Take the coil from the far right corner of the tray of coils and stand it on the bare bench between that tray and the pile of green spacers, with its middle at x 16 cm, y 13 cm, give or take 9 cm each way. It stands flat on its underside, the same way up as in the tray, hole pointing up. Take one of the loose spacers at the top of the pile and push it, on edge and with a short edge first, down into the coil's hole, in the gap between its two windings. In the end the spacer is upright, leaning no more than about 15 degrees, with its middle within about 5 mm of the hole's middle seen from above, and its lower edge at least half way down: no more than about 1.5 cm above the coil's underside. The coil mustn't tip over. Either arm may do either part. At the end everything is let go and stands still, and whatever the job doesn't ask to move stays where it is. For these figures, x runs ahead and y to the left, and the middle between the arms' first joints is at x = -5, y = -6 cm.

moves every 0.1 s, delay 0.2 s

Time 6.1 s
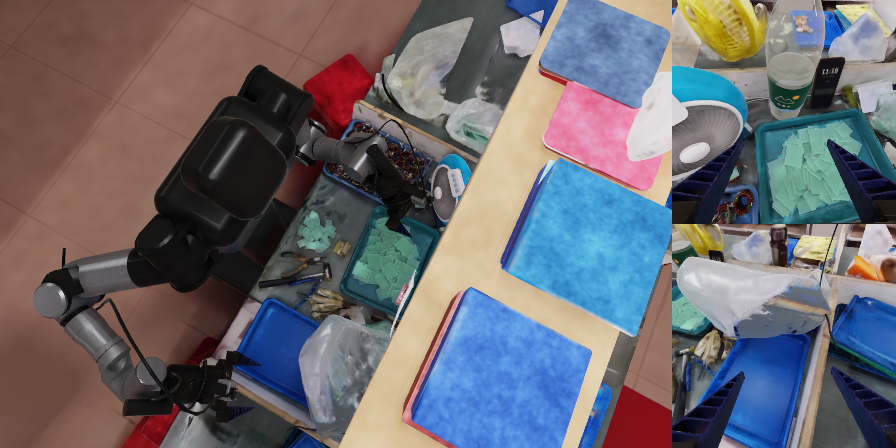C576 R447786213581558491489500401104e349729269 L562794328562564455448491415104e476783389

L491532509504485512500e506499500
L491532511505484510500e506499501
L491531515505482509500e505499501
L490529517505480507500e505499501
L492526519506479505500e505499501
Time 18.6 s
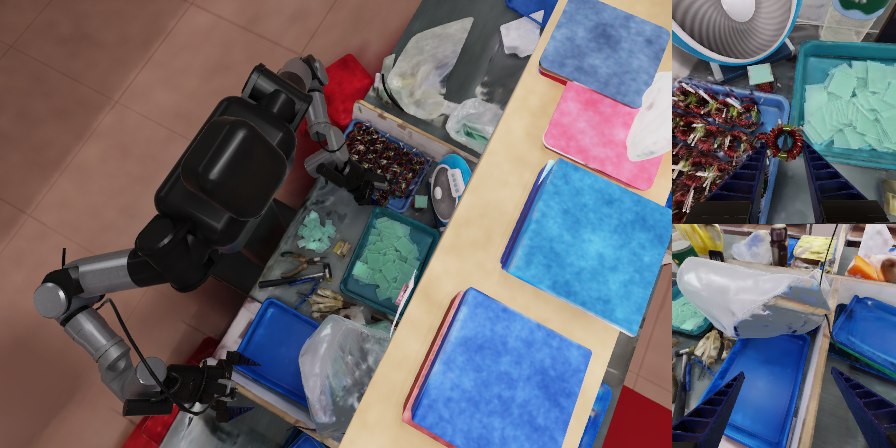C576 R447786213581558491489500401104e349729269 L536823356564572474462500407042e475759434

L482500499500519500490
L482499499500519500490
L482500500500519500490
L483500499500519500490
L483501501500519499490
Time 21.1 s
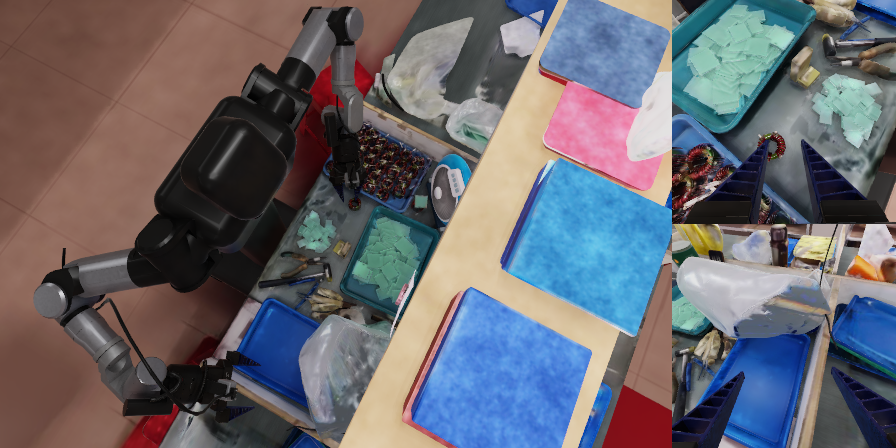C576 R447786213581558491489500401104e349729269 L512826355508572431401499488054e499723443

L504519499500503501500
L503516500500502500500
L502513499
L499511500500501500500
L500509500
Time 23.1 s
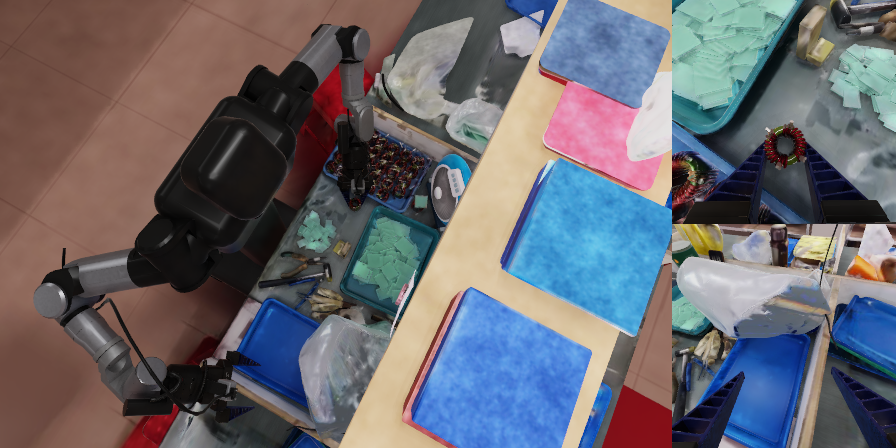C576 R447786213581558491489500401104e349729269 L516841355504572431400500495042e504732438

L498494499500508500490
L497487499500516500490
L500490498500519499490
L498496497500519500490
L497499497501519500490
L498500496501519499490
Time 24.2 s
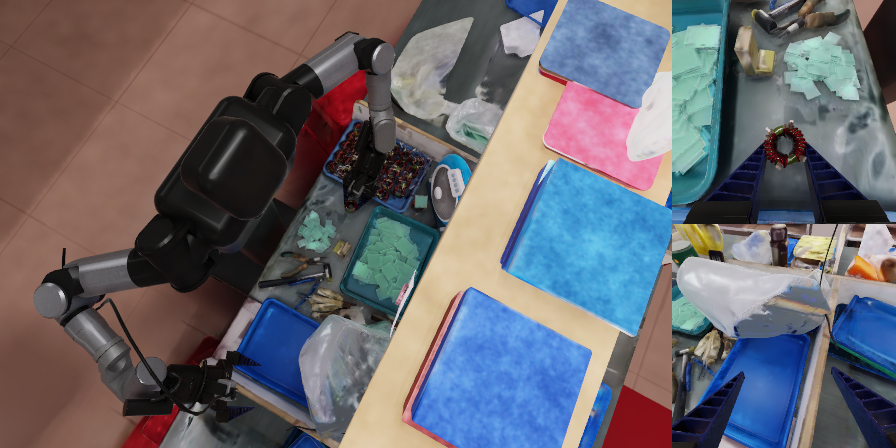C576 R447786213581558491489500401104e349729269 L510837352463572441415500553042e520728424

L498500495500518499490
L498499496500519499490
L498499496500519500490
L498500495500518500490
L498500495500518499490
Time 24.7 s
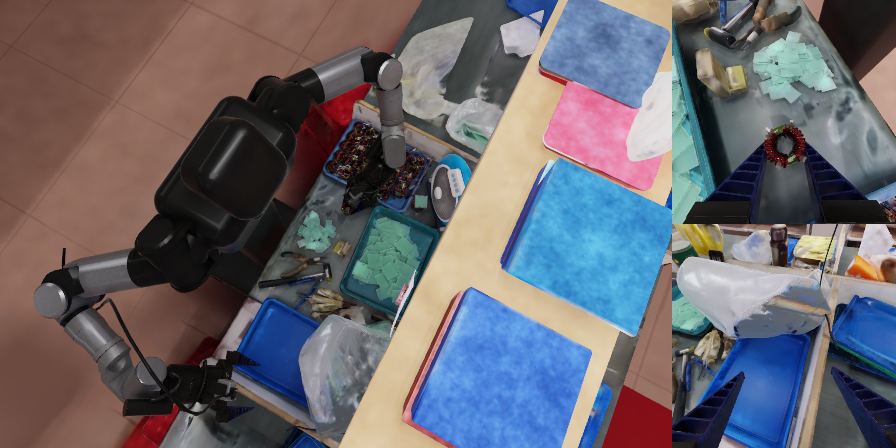C576 R447786213581558491489500401104e349729269 L507837350445571457438500579042e526731413

L497500496500519499490
L497500496500519499490
L498500496500518500490
L498499495500518500490
L498501496500519499490
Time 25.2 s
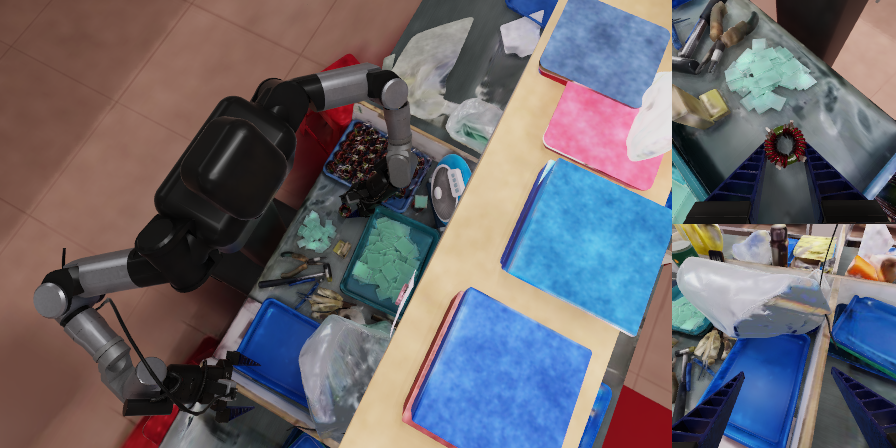C576 R447786213581558491489500401104e349729269 L504837348434572478469500595042e530734401

L498502496500519499490
L500504497500513500490
L502505498500508500490
L502506501500507499490
L501506500500507499490
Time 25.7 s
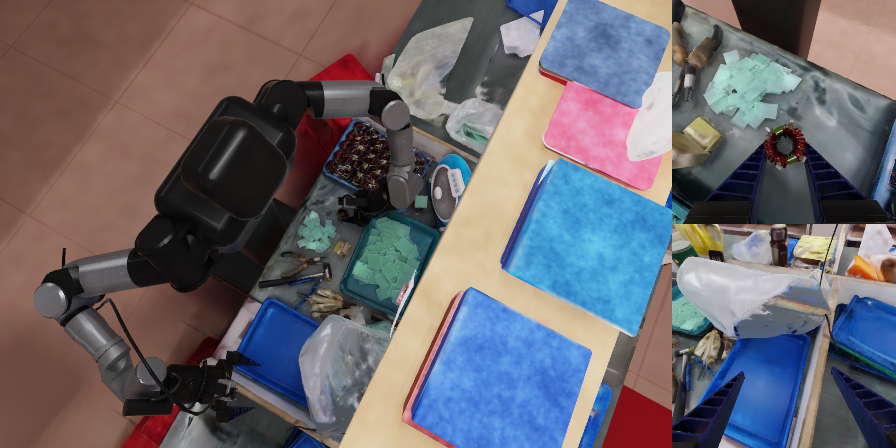C576 R447786213581558491489500401104e349729269 L503839347430572497495500600042e531738389

L501505500500505500490
L501502500
hold
hold
hold
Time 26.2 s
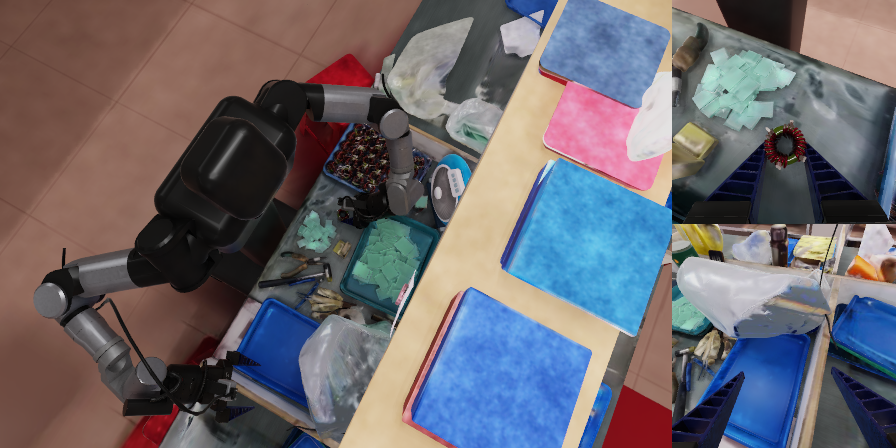C576 R447786213581558491489500401104e349729269 L503841347431572502503500600042e531740386

L501500500500500500514
L501500500500500500514
L501500500500500500511
hold
hold
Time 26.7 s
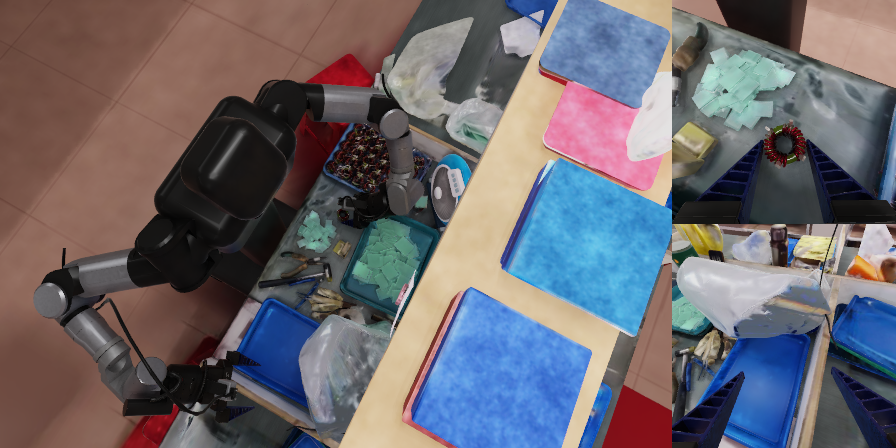C576 R447786213581558491489500401104e349729269 L503841347431572502503500600055e531739386

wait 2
L499479499500504500500
L498459498500507500500
L489462489499512501487
L480475482499516501487
L476489479500518501486
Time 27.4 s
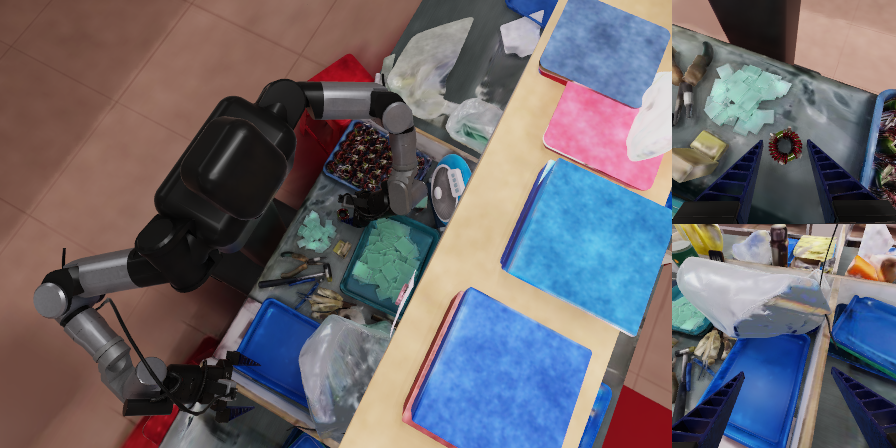C576 R447786213581558491489500401104e349729269 L502829346431572509512500599050e532734383

L479498480500518501493
L481506482501517501494
L484509482500517500500
L485510484500515500500
L488509487501512500500
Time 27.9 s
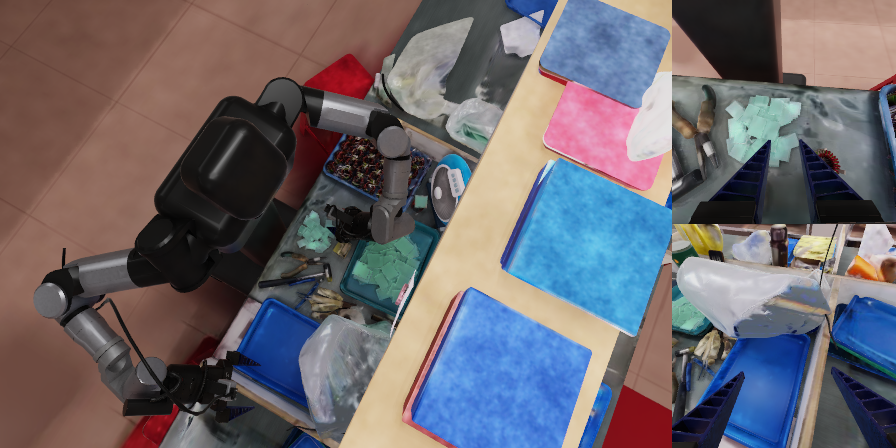C576 R447786213581558491489500401104e349729269 L490829335436570531543500590035e530735366

L491509490501510500500
L496505494500506500500
L497504495500504500500
L497504495500505500500
L495504495500505500500
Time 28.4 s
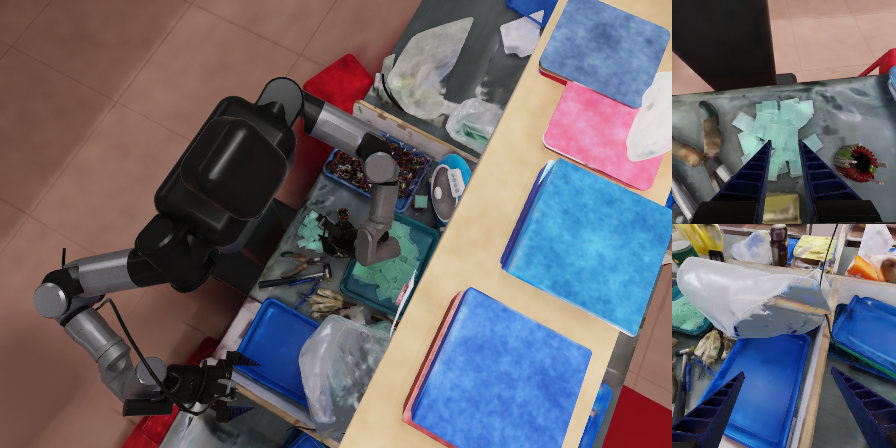C576 R447786213581558491489500401104e349729269 L486832331441569541557500582035e523740354

L497504496500504500500
L497504496500504500500
L497504496501504500500e491501487
L497503497501504500500e491501488
L499503497500503499500
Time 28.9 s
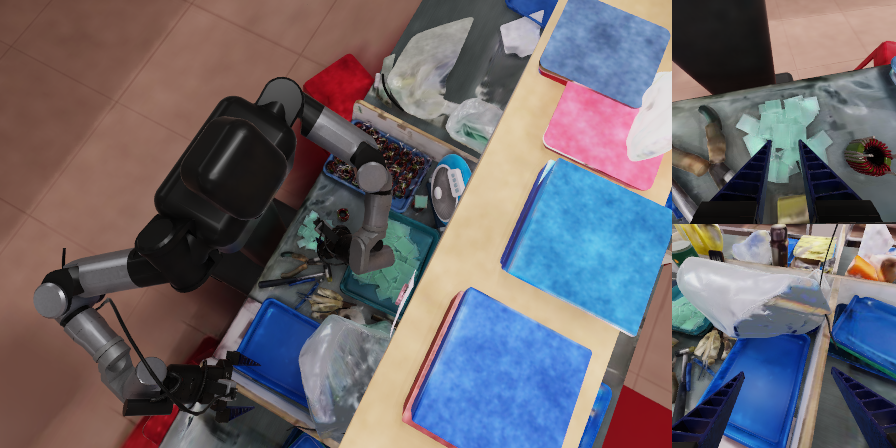C576 R447786213581558491489500401104e349729269 L483834328444569546564501577035e520742348

L500502499
hold
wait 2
L501504500
L501508500
L500509500
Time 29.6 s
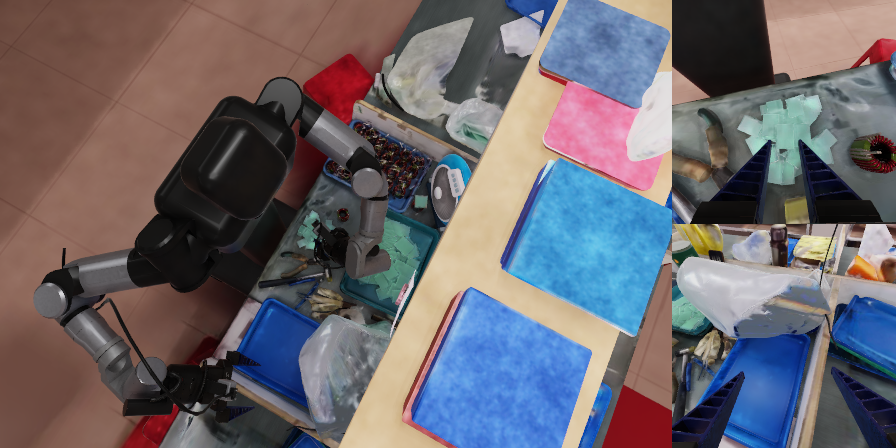C576 R447786213581558491489500401104e349729269 L483835328446569547566500575035e517743345

L500507500
L500506501
L499507501
L499507501
L500504501
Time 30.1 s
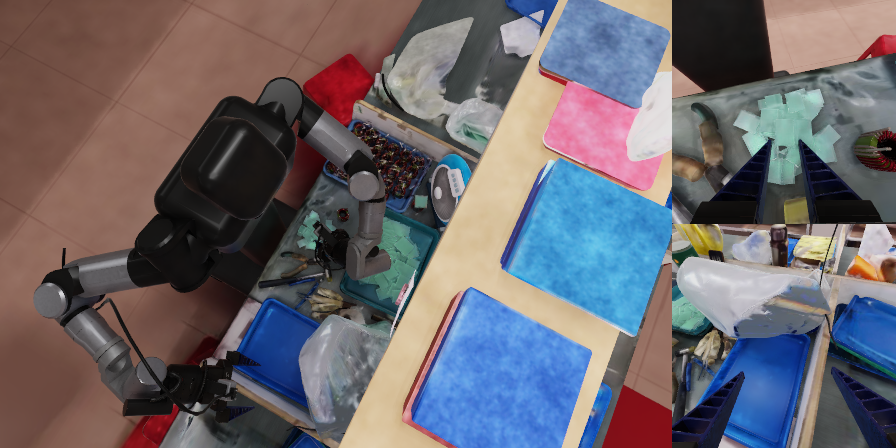C576 R447786213581558491489500401104e349729269 L484838327446569547566500575035e515745345

L500501501501499500483
L500501501500499500483
L499501500500499500490
L499501500500500500495
L499501500500500500495
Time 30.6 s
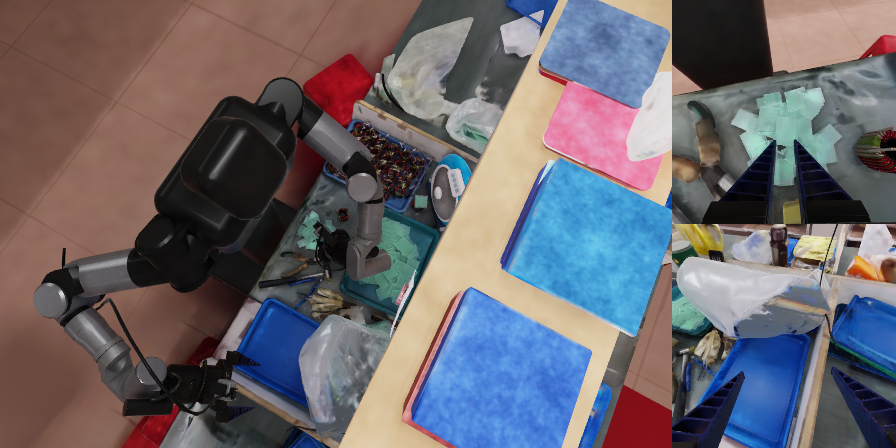C576 R447786213581558491489500401104e349729269 L484839327445569547565500576023e515745345

L499501500500500500495
L499501500500500500505
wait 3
L507483497496497496500
L514465495493493491500
L521465493494489493500
L521478493496486497500
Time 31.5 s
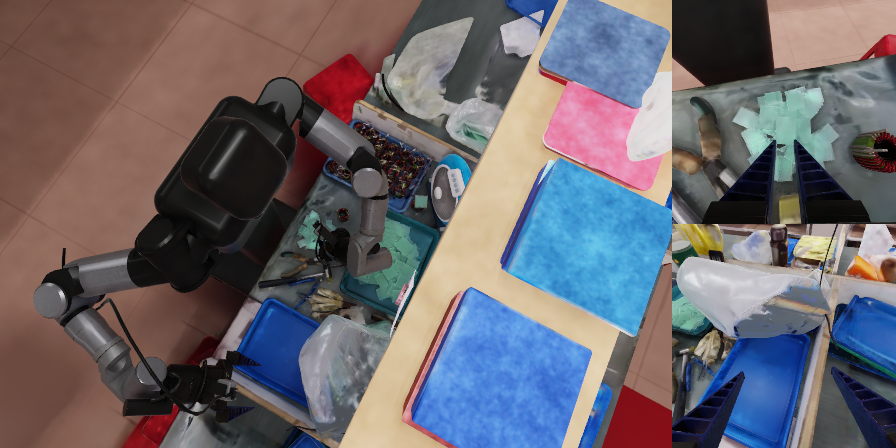C576 R447786213581558491489500401104e349729269 L488833327448575541560498580023e520740349

L518490496497483496500
L510493499496483494500
L505495503496484494500
L504495504497484493500
L503496505498484493500
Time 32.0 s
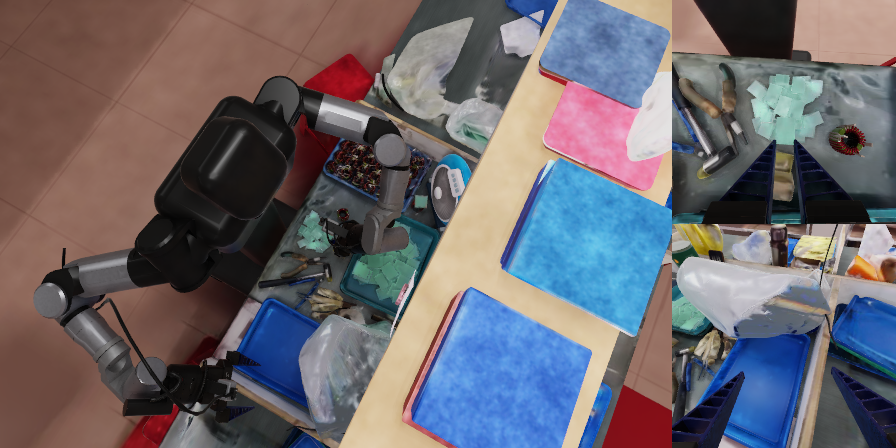C576 R447786213581558491489500401104e349729269 L496827325447582519533500594023e531728364

L502496505498484493500e507491530
L502497506499484492500e505494529
L499496504498484493500
L500496504499485493500
L501497506500485492500
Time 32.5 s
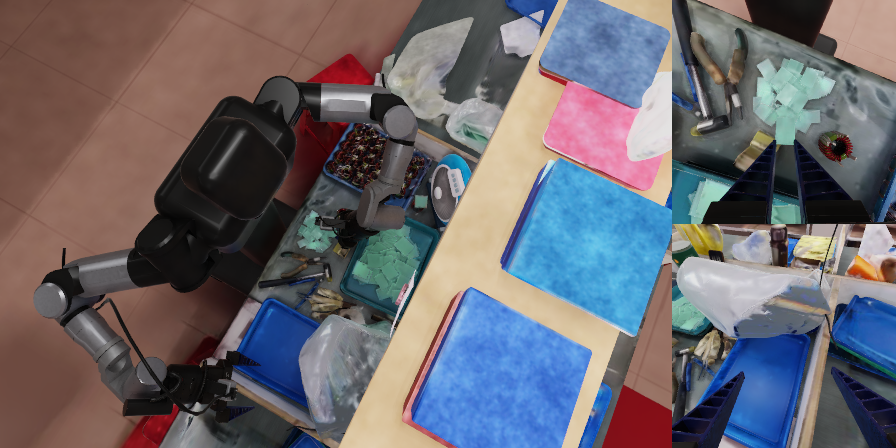C576 R447786213581558491489500401104e349729269 L498826327457590501502500600023e535722377

L500497505501485492500e501496515
L500497506502485492500e500501516
L499497505502484492500
L499497506502484492500
L500497507503485493500
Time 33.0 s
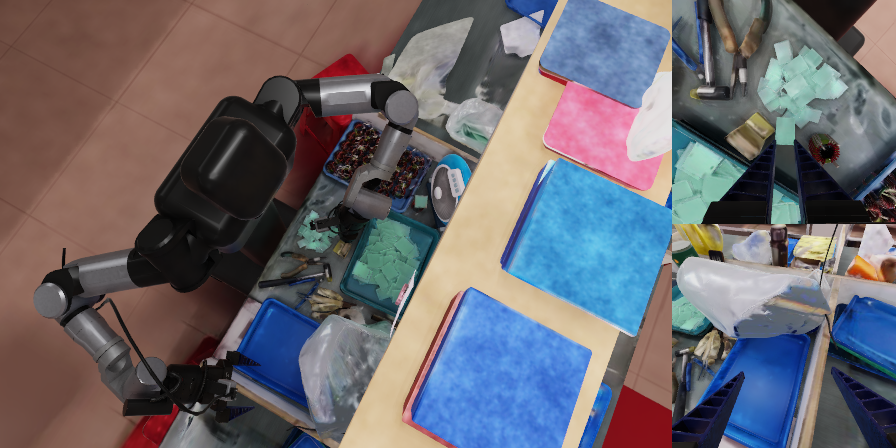C576 R447786213581558491489500401104e349729269 L500826329473596492471500596023e535719384

L501497507503485493500e499509506
L502498506504484492500e499513504
L498498506504484493500
L499498505505485493500
L500498506506485494500
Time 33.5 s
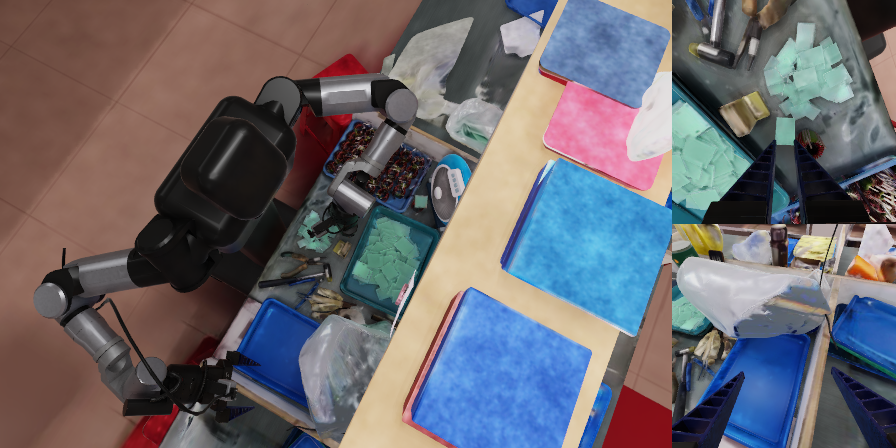C576 R447786213581558491489500401104e349729269 L502825332490599493443500582023e535721384

L501498505505485494500
L501498505506484493500
L501498505507484494500
L502498505507484494500
L504498505507484494500
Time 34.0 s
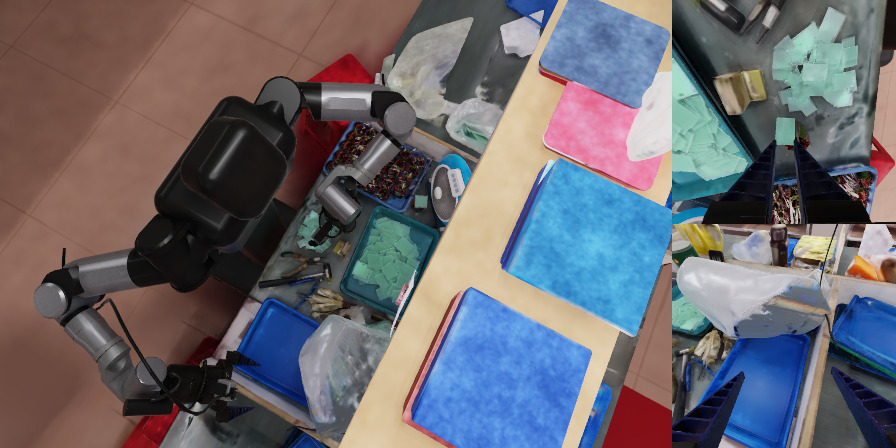C576 R447786213581558491489500401104e349729269 L502825336502600504421499562023e534724376

L503498505507484495500
L504498504507484496500e497489476
L503498504508484496500e496485474
L506497505509484495500
L504498506509483496500
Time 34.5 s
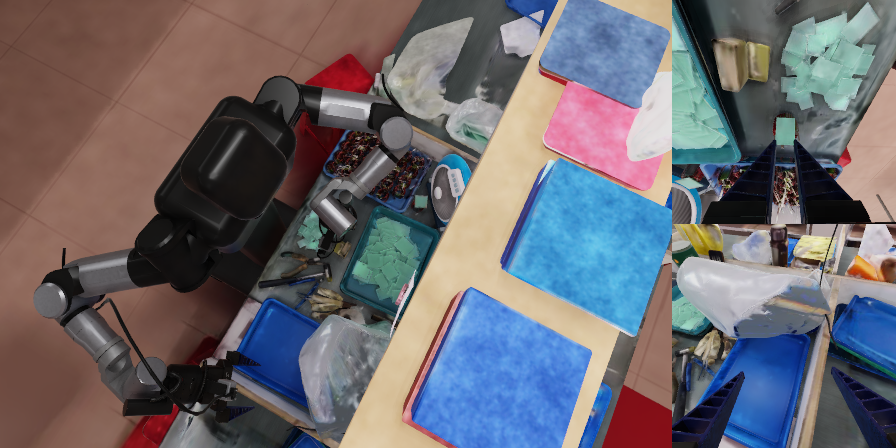C576 R447786213581558491489500401104e349729269 L502824339507598519406499535023e533724367

L504498505509483498500
L503498505509483498500e496491484
L503499505508483498500e496489484
L506498504508484498500
L504499505509483500500
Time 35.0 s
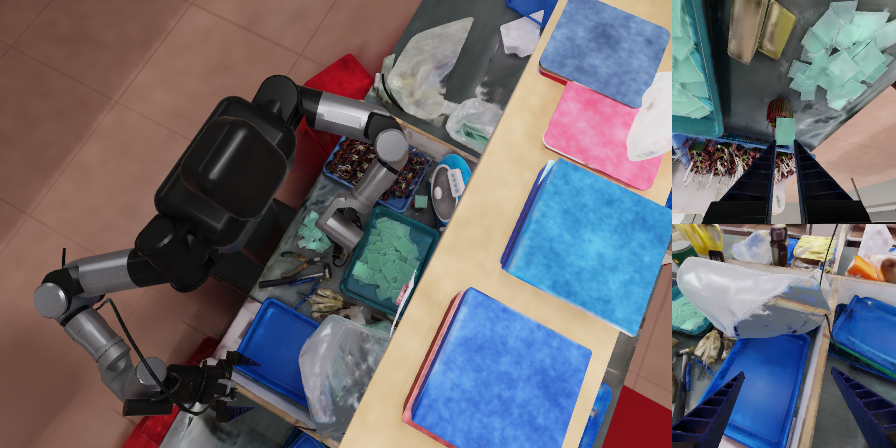C576 R447786213581558491489500401104e349729269 L503823343501593537400500505023e531723360

L503499505509483500500
L502499505509483501500e497500493
L502498505509483502500e497499493
L505499505509483501500
L504499506509483502500
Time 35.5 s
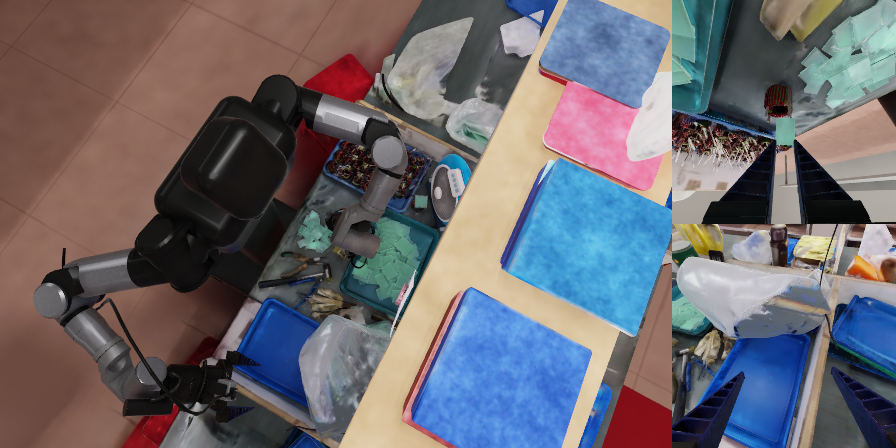C576 R447786213581558491489500401104e349729269 L504822346486586550403499474023e530724356

L502503504505490501500
L501506501502496500500
L499506501
L500506501501498501500
L500506500
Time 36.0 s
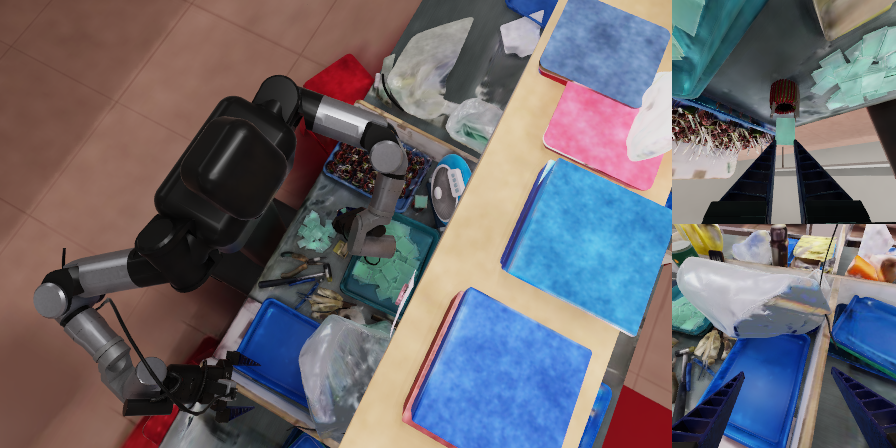C576 R447786213581558491489500401104e349729269 L504824347476581554409500460023e529726356

L500504501e498501496
L499502501
hold
hold
hold
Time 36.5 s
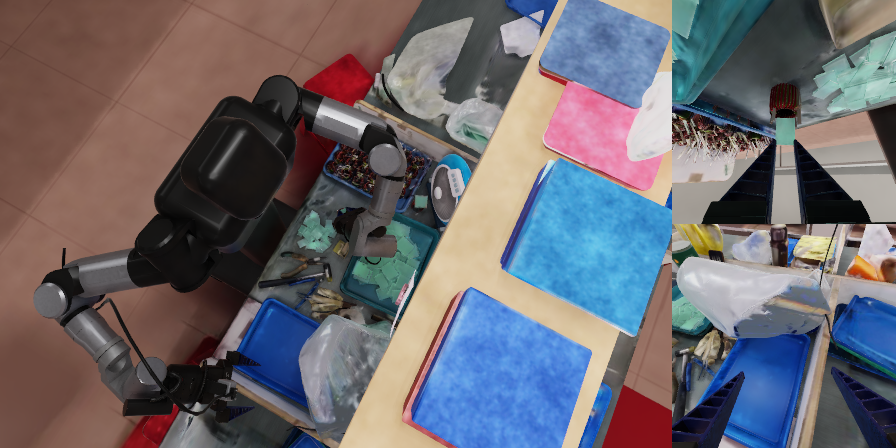C576 R447786213581558491489500401104e349729269 L504826348475581554409500458023e528728355

L500500500
L501502500
L501504500
L500505500
L500504501
L500504500
L500505500
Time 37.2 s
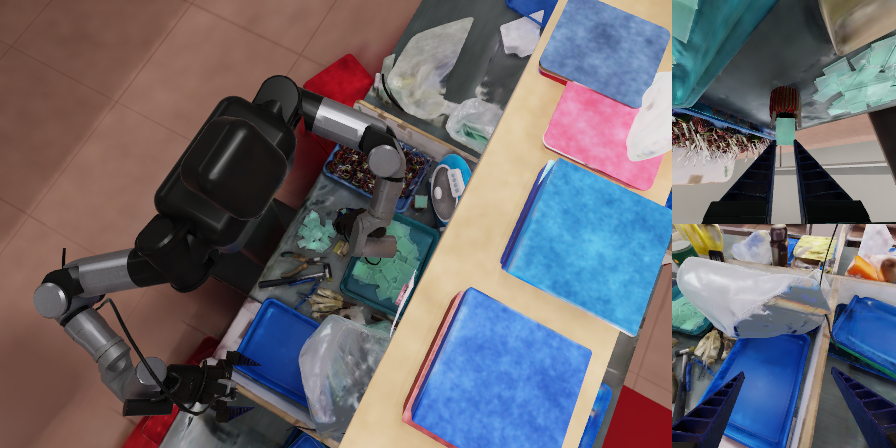C576 R447786213581558491489500401104e349729269 L505827348475581554409500458023e528729355

L500505501
L500506501
L500506500
L500507500
L501507501
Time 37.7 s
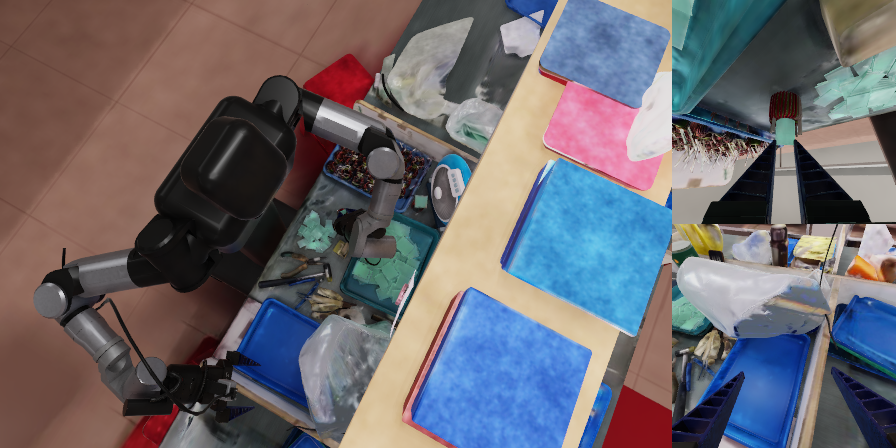C576 R447786213581558491489500401104e349729269 L504830347475581554409500458023e527730354

L500507501
L500506501
L500503500
hold
hold
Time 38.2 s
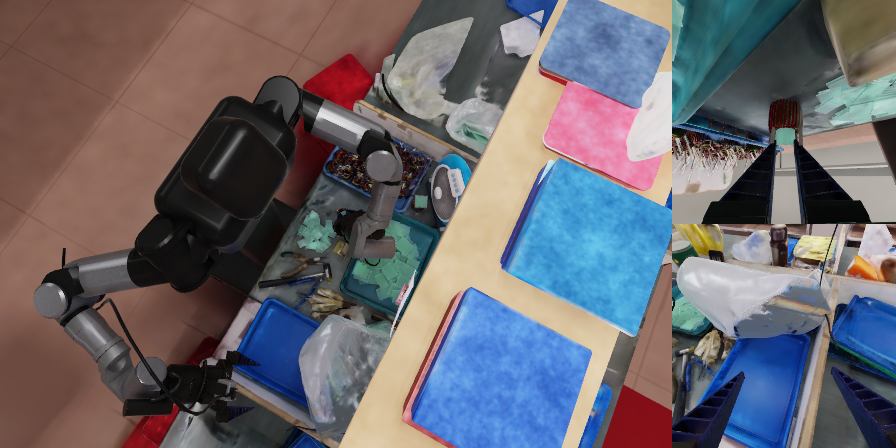C576 R447786213581558491489500401104e349729269 L505832348475581554409500458023e526732354

hold
L500500501501499500514
L500500501501499500510
L500500500500500500505
hold
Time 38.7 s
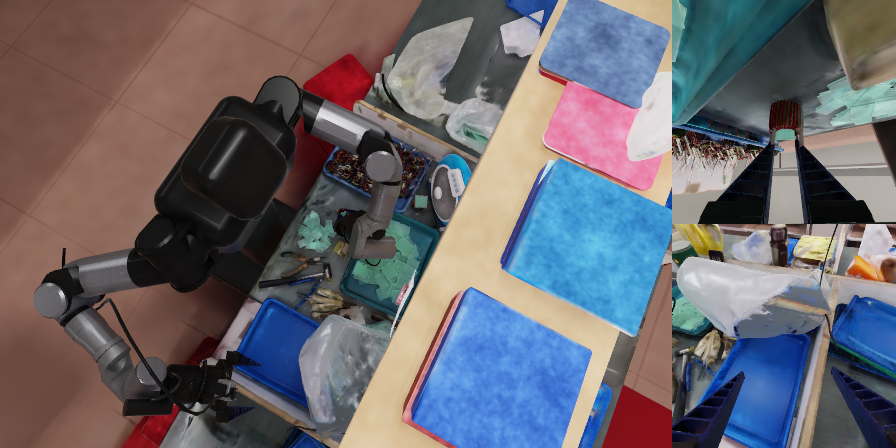C576 R447786213581558491489500401104e349729269 L505832348475580554409500458033e526732354

hold
hold
L500483500
L500465500
L500456499
L500457499
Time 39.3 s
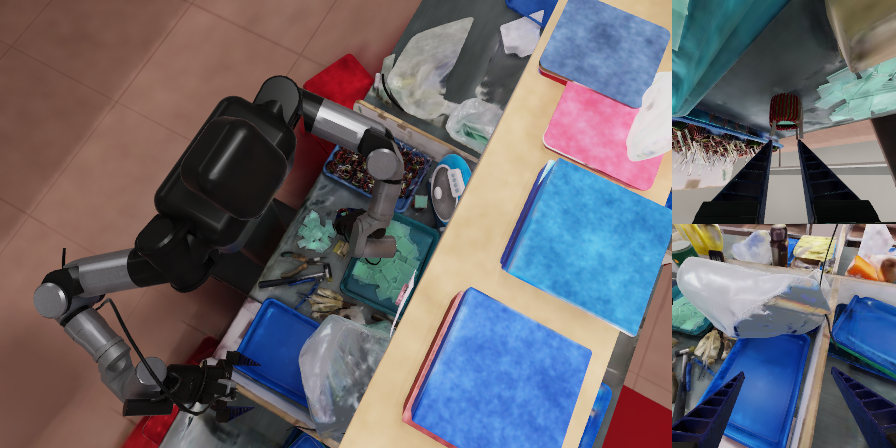C576 R447786213581558491489500401104e349729269 L505826348475580554409500458033e528729355

L500475499
L500492499
hold
hold
hold
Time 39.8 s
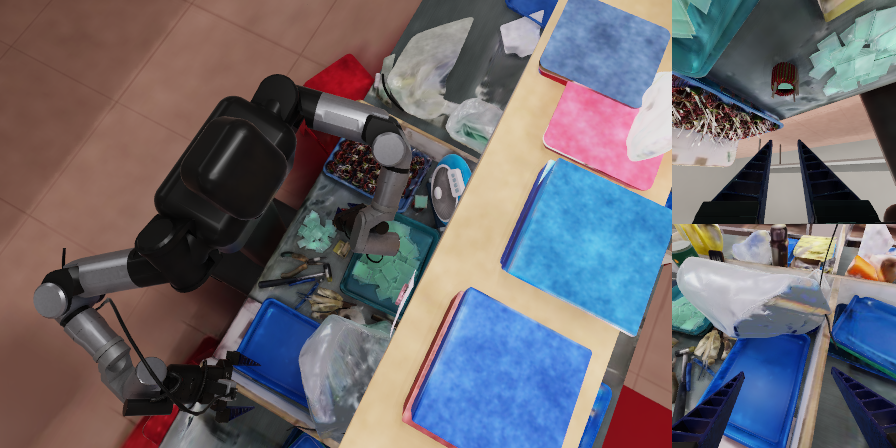C576 R447786213581558491489500401104e349729269 L505815347475581554409500458033e530720357

hold
hold
hold
hold
hold
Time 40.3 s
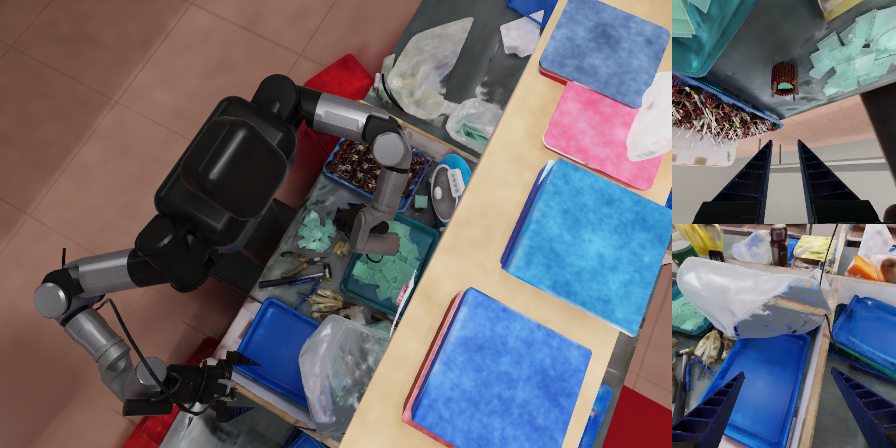C576 R447786213581558491489500401104e349729269 L505815348475581554409500458033e530720357

hold
hold
hold
hold
hold
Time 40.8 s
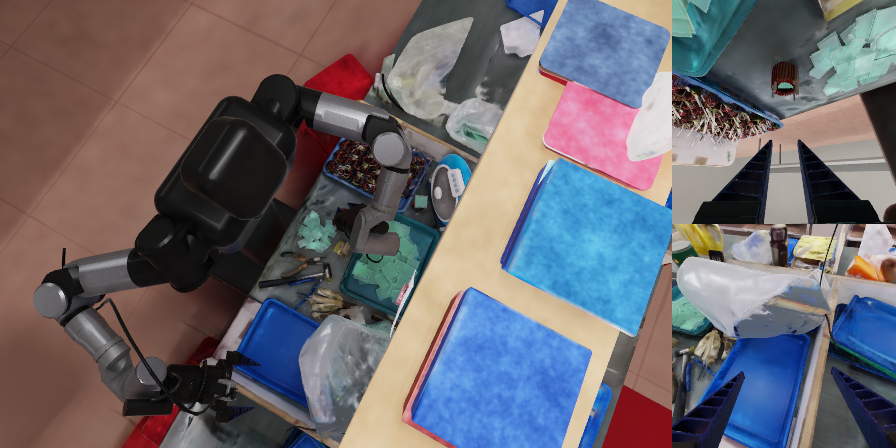C576 R447786213581558491489500401104e349729269 L505815348475580554409500458033e530720357

done
